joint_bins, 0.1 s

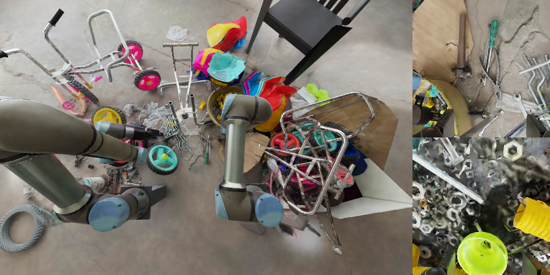R joints 83 -3 88 -197 -97 -17, 664 -279 66, 37 -15 -92, -12 97 -21, 65. L joints 82 -54 145 -194 -127 -19, 372 222 402, 7 -61 -79, -9 78 -62, 70. Camera 147 -62 1290, 23 -1 -97, -2 -100 1

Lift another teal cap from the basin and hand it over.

128 128 128 128 128 128 189 128 128 128 128 128 128 204
